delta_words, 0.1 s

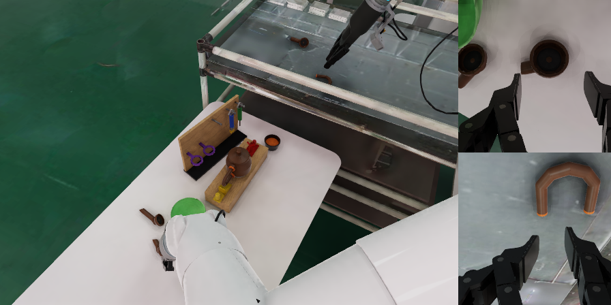R 353 665 914, -34 94 8, -25 -1 -97, 23. L -182 859 311, -31 91 26, 3 29 -96, 51. Camera 928, 0 79 61, 100 0 0

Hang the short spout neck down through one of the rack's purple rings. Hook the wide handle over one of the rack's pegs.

R right 4 down 5 away 3 tipaway 0 open 1 L right 0 tipaway 0 open 1
